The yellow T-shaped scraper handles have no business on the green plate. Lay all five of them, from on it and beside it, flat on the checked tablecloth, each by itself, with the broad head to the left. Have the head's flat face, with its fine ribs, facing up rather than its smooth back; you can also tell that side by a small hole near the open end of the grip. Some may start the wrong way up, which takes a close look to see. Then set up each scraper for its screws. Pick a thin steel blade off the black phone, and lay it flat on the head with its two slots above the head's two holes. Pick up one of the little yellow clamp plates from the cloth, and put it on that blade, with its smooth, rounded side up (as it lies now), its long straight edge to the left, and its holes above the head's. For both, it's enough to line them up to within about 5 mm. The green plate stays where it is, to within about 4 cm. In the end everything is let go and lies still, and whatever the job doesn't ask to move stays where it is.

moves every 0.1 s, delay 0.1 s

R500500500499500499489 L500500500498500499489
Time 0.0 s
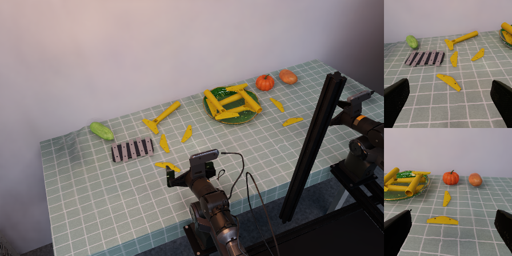C545 R623714488456528585588498547099 L492718425461536585592512537099

R499500500497500499489 L500501501496499497489
R498501501494499497484 L499501503492498493484
R496501503491499495489 L498500505488497490488
R494500504487498494484 L498499509486495486483
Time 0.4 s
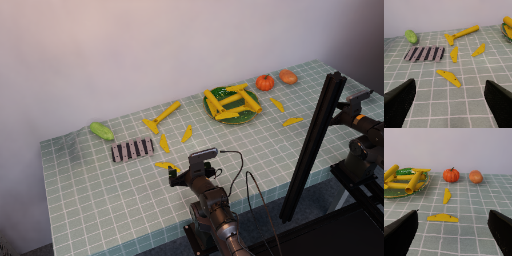C545 R623715489456533584588498547080 L492719425462544581592511537080

R492500505485498493488 L497500511485494484488
R489501507484497492483 L496502515486492483484
R487502508483497492488 L495503517486491482489
R484503510483497492484 L494504521486490482484
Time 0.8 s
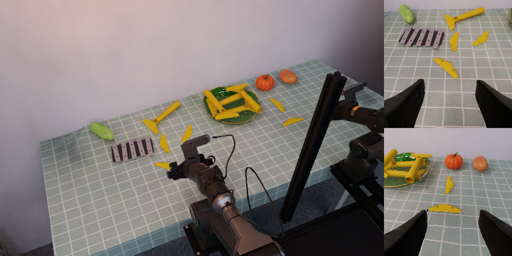C545 R620716491458552574587499550055 L490720429467565568590500544056

R483503511483496492489 L494505523486490483488
R480504513483497491495 L493506527487489483494
R477505514484495490500 L492506529488487483500
R473506517484496490500 L492507533490486483500
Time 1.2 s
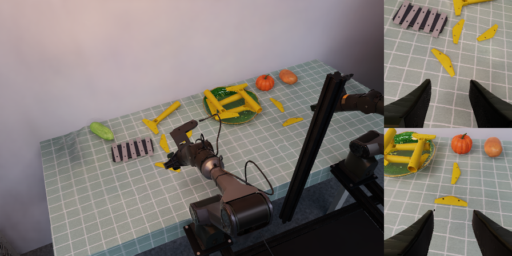C545 R614717494461570560585502553045 L488722437474581553583491555045

R471506520485496489500 L492507535491484483500
R468506522485497490500 L492508535493484484500
R467507524486497491500 L492508534494484485500
R474506518490498493500 L495506526496487488500
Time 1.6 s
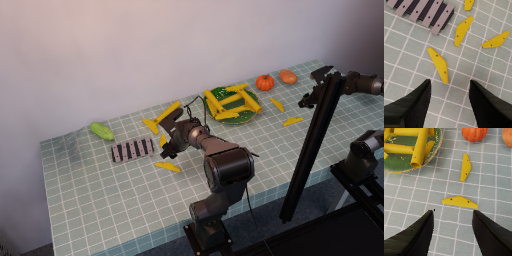C545 R603719502468583545583502556045 L484725448481590540570484570045

R473507518491498493500 L494506529497486488500
R470507519491499493500 L493507533496484487500
R477505515493500495500 L495506526497487490500
R478505515494500495500 L494507528498485490500
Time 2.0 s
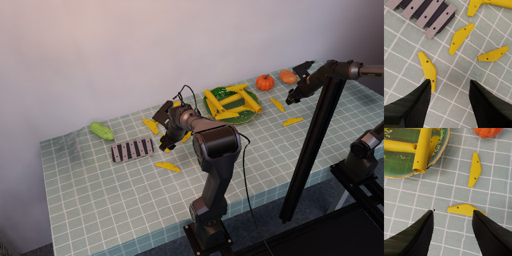C545 R595722507473589536582502557045 L482727457485593535558480579045

R476506517494500495500 L492508532498483489500
R481505513496500496500 L494506526499487491500
R481505513496500496500 L494506528499486490500
R480505514496500495500 L493508532499483489500
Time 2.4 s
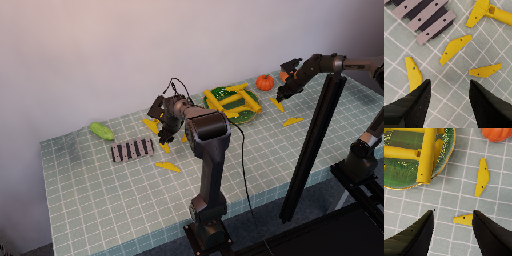C545 R587724513477592531582502557045 L479729467489594531542476587045

R484504512497500496500 L494506525499486491500
R484504512497501496500 L493507527499484490500
R483505513497501496500 L491507531499482489500
R481505515496501496500 L490508536500478487500
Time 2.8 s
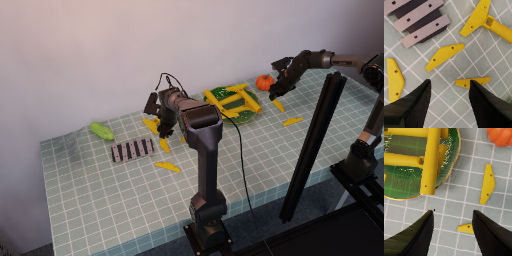C545 R582725517480594527583501556045 L477731476493595529527474593045

R481505515497501496500 L490509536500477487500
R482505513497501496500 L490509535501477487500
R482505512497502496500 L491508533501477487500
R484504511497502496500 L491507531500478487500
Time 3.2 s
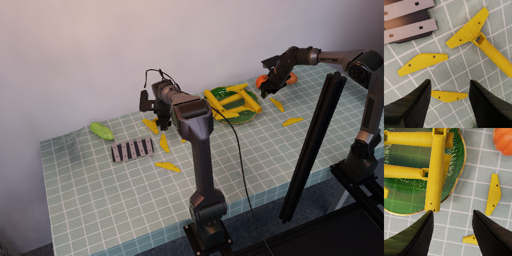C545 R574727522483596524584501555045 L473735490498596529497471596045

R486504511498502496500 L492507529500479487500
R488504510498502496500 L493507526500479487500
R488504509498502496500 L494507523500480488500
R489504509498502497500 L495506521500481488500
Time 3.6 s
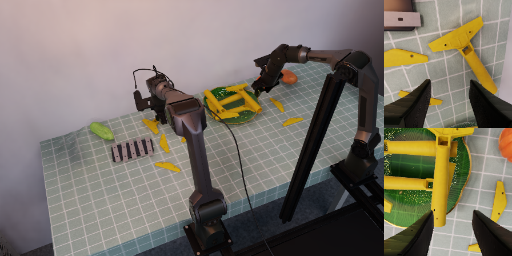C545 R569728526486597522585500553045 L470737499503595530474472592045

R490503508499502497500 L495505519500482488500
R492503508499502497500 L496505517500482488500
R492503507499502496500 L496505516499482488500
R492503506498502496500 L497505515499483489500
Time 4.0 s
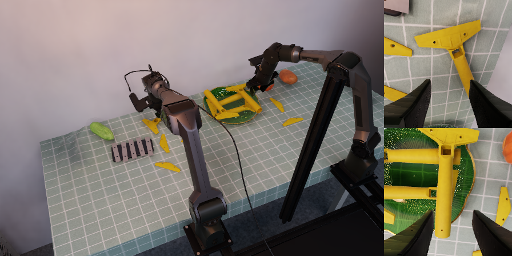C545 R565730529489597520586500550045 L468739507508595532451476584045

R493503506498502497500 L497504513499484489500
R497502504499502497500 L499503508499489492500
R497502503499502497500 L499502506499490492500
R497501503499502497500 L499502506499490492500
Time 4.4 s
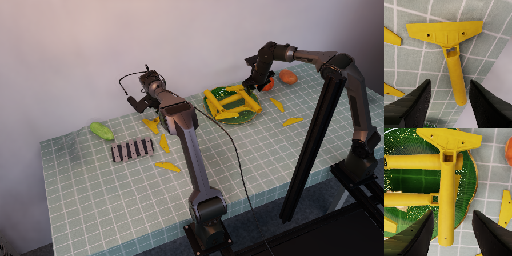C545 R563731530491598519588499548045 L468740511511594533438481576045

R497501503 L498502506499491493500
R497502503 L499503505499490492500
R497502504499502497500 L499503506498489491500
R498502503499502497500 L499502504499491493500
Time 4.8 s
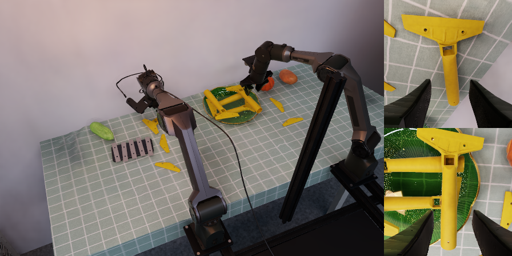C545 R561732532492598518588498547045 L467741513513593534429486569045

R499502502499502497500 L500503503499492494500
R500503502499501497500 L501503502499493494500
R500502502 L500502502499495495500
L500501500499497497500
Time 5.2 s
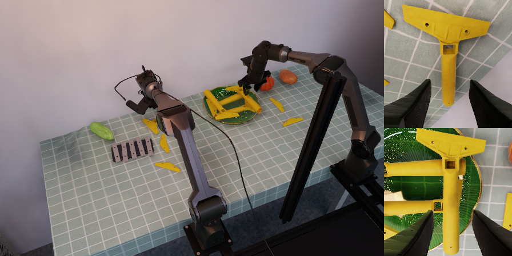C545 R560732532494598517589498545045 L467742514515593534424489564045

hold
hold
hold
hold
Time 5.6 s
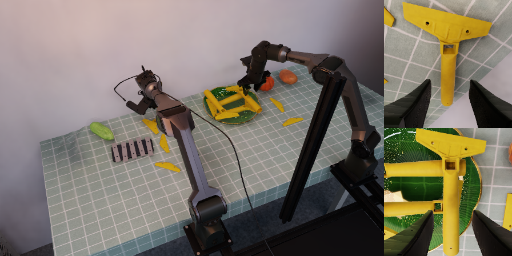C545 R560733533495598517589497545045 L467742514516593533423490562045

hold
hold
hold
hold
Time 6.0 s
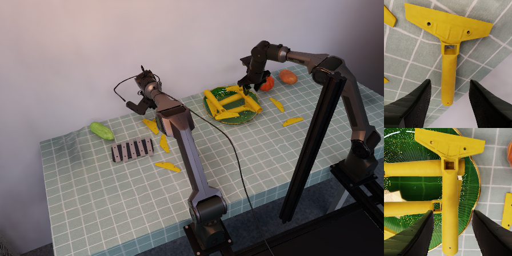C545 R560733533495598517589496546045 L467742514516593533422491562045

R499506500501500499500 L502503502
R499513500 L503507505501501499500
R498525501 L506517509502501499500
R498534503501500499500 L510525513503502500500
R498531504 L509526514503502501500
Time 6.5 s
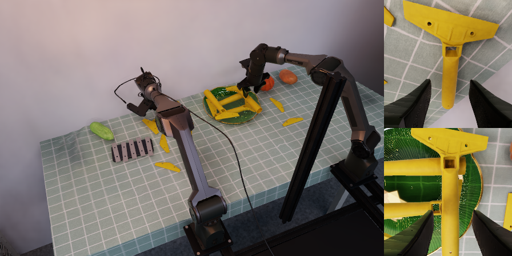C545 R560737532497598517589495545045 L467745515518593534422492562045

R498524504 L509525512
R499514503 L509519509
R499508502 L507513507
R499505501 L505507506
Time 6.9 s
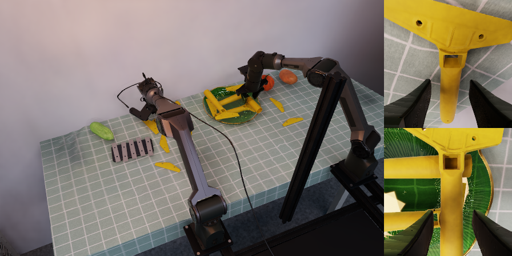C545 R560744533498598518589494545045 L469753518518592534422492562045

R500504501 L504503506
R500503501500500501495 L504500506
R500503501500500501495 L504499506
R500503500500500500492 L504499505502502501495
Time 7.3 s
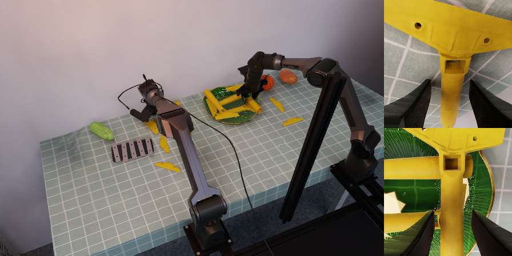C545 R560744533498598518589494545041 L469754518518592534422492562045

R500503500500500500492 L504499505502502501495
R500502500500500500492 L504499505502502501492
R500501500500500500492 L503500504501501501492
R500500500500500500492 L502500503501501501492
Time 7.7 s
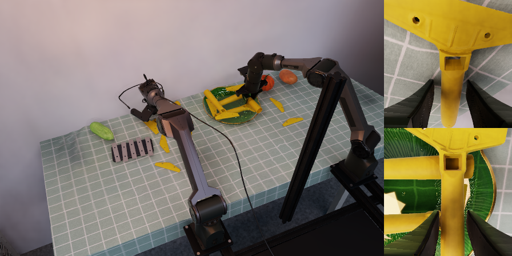C545 R560745533498598518589494545028 L470754519518592535423491563034

R500500500500500500492 L500500501500500500492
R500497500500500500492 L499500500500500500492
R500494500500500500495 L499500500500500500492
R500489498500497500495 L500494499500500500492
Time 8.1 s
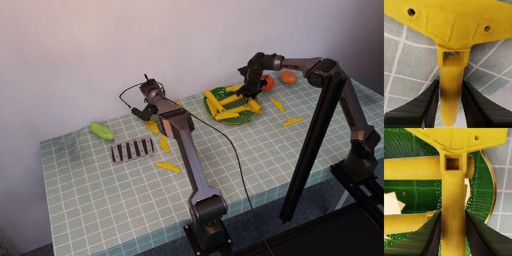C545 R560745533498598518589494545026 L470754519518592535423491563025

R500483496500494500506 L500487499501500500495
R501480488500491500500 L500473499502500500495
R501479480500488500500 L500459499502500501506
R501482477499489500500 L501457499502500501500
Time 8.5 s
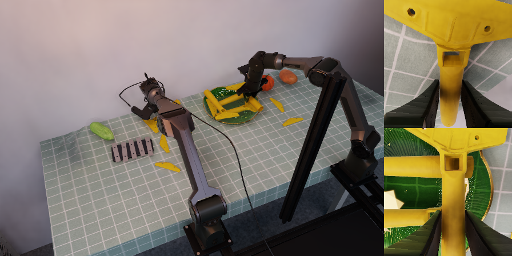C545 R560741531497598518585493552026 L470749520517591537423489563024

R501486469499488500500 L499456490502500501500
R501489463499487501500 L496458481502501501500
R499491470499489502500 L495470481
R497492474500490503500 L491485471
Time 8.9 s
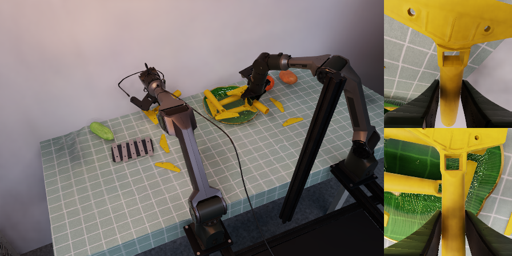C545 R562739521497599516577492563026 L470736518516590540424485564024

R498493476500491502500 L489497462499501499500
R499494474500490502500 L488502456499502500500
R498494481500493502500 L489500469
R497495481500492502500 L489499469
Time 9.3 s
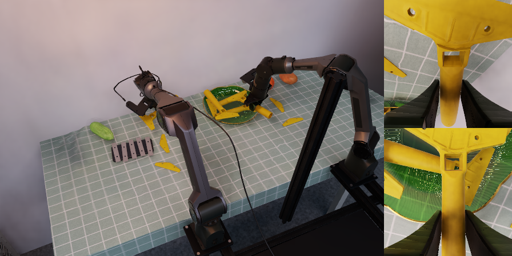C545 R563739514495599515572493569026 L468736507518591538426488566024

R497495480500491502500 L489499465501501500500
R498495477500490502500 L488501459500502500500
R498495483500492502500 L489500469
R498496484500492503500 L490501468
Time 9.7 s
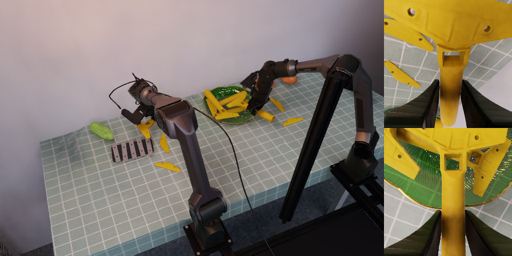C545 R563739508494599515565492576026 L466736496519591537427488567024

R498496483500492502500 L491501464501501500500
R498497480499491502500 L489503458501502500500
R497496484499493502500 L490502468
R497496485500492502500 L491502468
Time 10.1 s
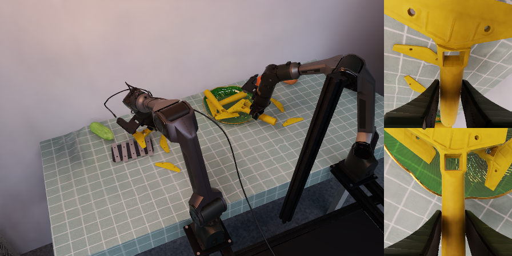C545 R564740502493599513557493582026 L463737483520591537429488569024

R497497484500491502500 L491502464500501501500
R498497482500490502500 L490504458500502500500
R497496487499493502500 L492503468
R498497487499492502500 L492503467
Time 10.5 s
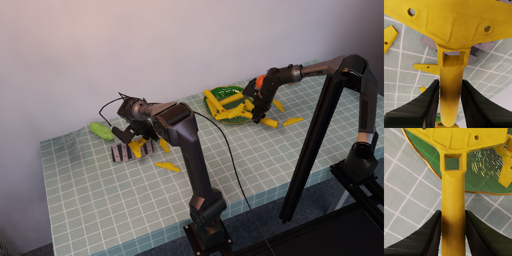C545 R564740498492599513550493586026 L461738473521591536430488571024

R498497486499491502500 L492503464500501500500
R498498483500490502500 L491504457500502500500
R498498482500489502500 L490505455499502501500
R497499482500488502500 L491506454499502500500
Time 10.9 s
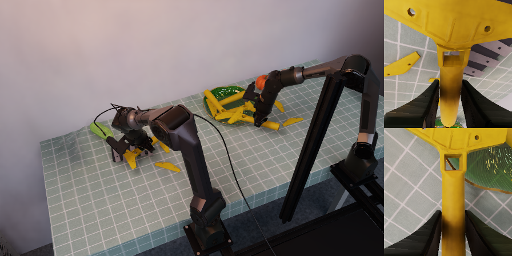C545 R565741493491599511540494592026 L457740460521591536432487573024

R497498485499489502500 L494505461500502500500
R497499484499488502500 L494505460500503500500
R498499483499487502500 L494505459499503500500
R498498487499490502500 L496503469
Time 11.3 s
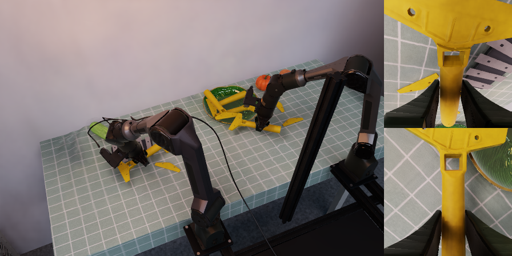C545 R565743488489599509527494596026 L454742447521591535434486574024

R498499487499489502500 L498504469499503499500
R498499486499487502500 L499505465499504498500
R498500484499485502500 L499506461499505498500
R497501484499484502500 L499506461498505498500
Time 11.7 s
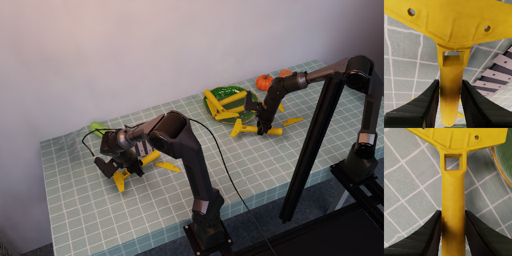C545 R566744484489599506513495599026 L451743438521591535436486576024

R497501485499484502500 L500505465498505499500
R497501486500484502500 L501505468498505498500
R498501487500484502500 L502505470498505498500
R498501488499484502500 L503505471498505498500
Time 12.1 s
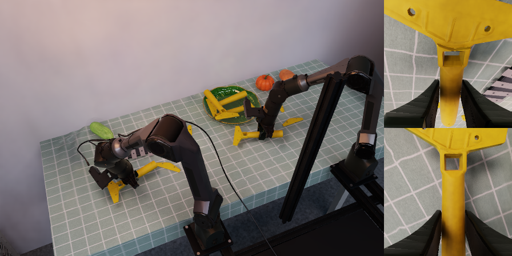C545 R566746480488599503495496600026 L448744429522592533440485579024

R497501489499484502500 L504506473498505497500
R497501490499484502500 L504506475498505497500
R497502491499484501500 L505506477498505497500
R498503492499484501500 L505506479498505497500
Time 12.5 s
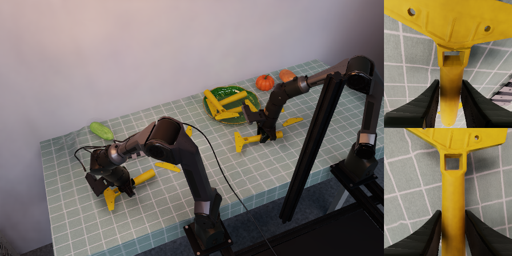C545 R566747478487599501479497598026 L447745423522592532444486581024

R498504492499484501500 L505506481498505497500
R499506493498485500500 L505506482498504496500
R499505495498490500500 L505505486499503497500
R499503496499492500500 L505504488499503497500
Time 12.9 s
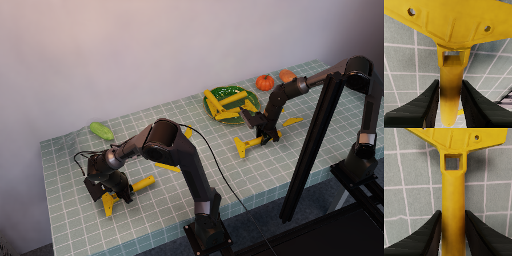C545 R566748476487599498462497593026 L447747418524592530447487584024

R498502497499494500500 L504503488499503497500
R498502497499495500500 L504503489499503497500
R498502498498495501500 L504504489499503498500
R498501498498495501500 L503504489499504498500
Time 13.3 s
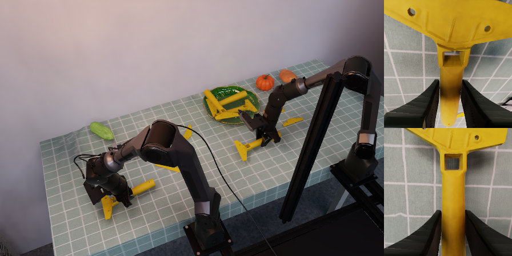C545 R566750475488599496455498589026 L447748415525592528450487586024

R498500498499496501500 L503503491499503498500
R498499500 L503502493
R498499500 L503501495
R498499500 L503500496
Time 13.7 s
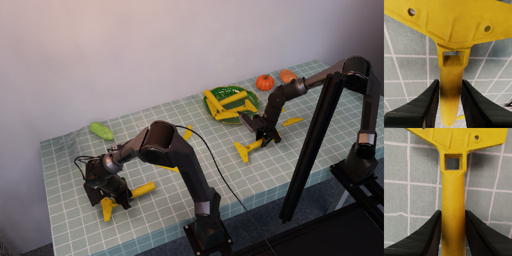C545 R566750475488599495451498587026 L447749414526592527452488587024

R498499500 L503500496
R498499500 L502500497
L502500498
hold
hold
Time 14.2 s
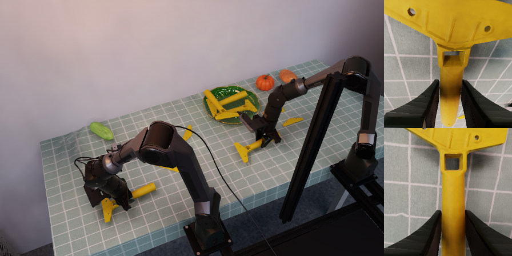C545 R566750474487599495451499587026 L448749413528592527452489587024

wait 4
R501504501500501501500 L500504501
R501509501501502502500 L501509502499500501500
R501514501502502502500 L500514503
R503517500 L500517503
R503515499 L502515503
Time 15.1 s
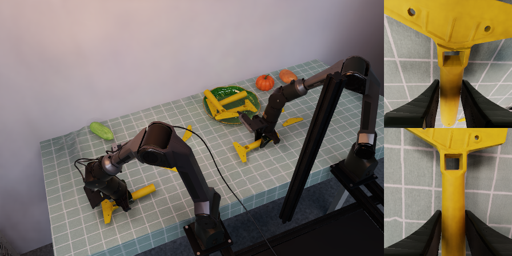C545 R565752475485599496453496588026 L447751413527593526452489587024

R503511498 L503512503
R502507498 L502507504
R502504498 L502505504
R503503498 L502503504
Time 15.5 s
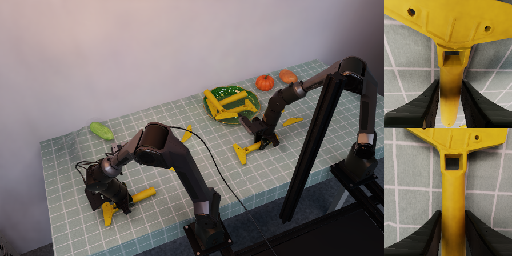C545 R565755476485599497454496588026 L447754413527593526452490587024

R503503497 L502503504
R503503497500500500515 L502503504500499501516
R502502498500500500515 L502503504500499501516
R502501498500500500509 L502503503500499501509
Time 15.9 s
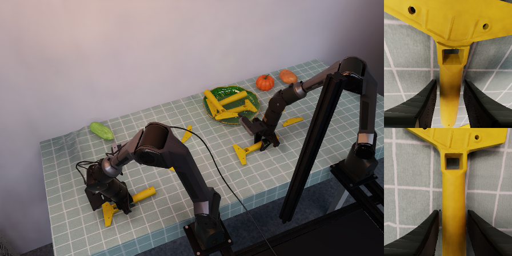C545 R566755476485599497454496589040 L447754413527593526452490587039

L501501502
R501494499 L500494500
R502488500 L499488498
R505472503500500499500 L497473499501504502495
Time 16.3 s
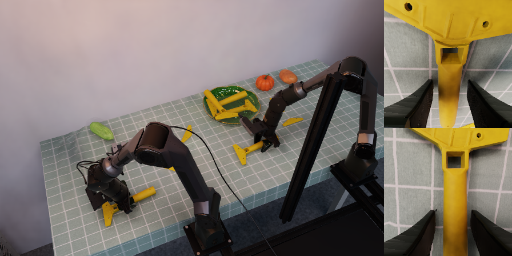C545 R566755476484599497454495589041 L447754413526593526452489587039

R509458506500501497500 L496460500501509503495
R521453517500501496500 L495455512501516506492
R531454529501502495500 L496456524501521508492
R537467533501501495500 L499468531501522508495
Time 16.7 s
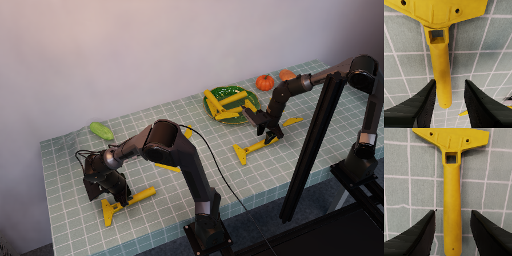C545 R569743478486599496455497589041 L446744416525593525461486591031

R537478532501500495500 L500479531501521508500
R532486528501499496500 L499487526500517507500
R532491528502500496500 L498491525500518508500
R533494529502500496500 L498493527501519509500
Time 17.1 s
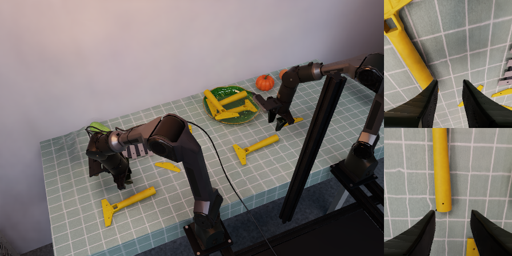C545 R581737488490599496457499590041 L447738428523595521485482597028

R527495523501500497500 L497495521501516507500
R528498522501499496500 L495498521501517508500
R531500522501499495500 L494501524501519509500
R533502524501500494500 L493502525501522511500
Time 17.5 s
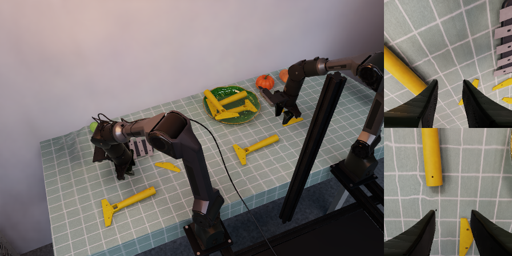C545 R589736497492600498458498591041 L448738435521596518505481598028

R533504523500500494500 L494502526501523511500
R530506521500500494500 L494503524502524511500
R528507520500500494500 L493503523502524511500
R525507518500500495500 L493503521502524512500
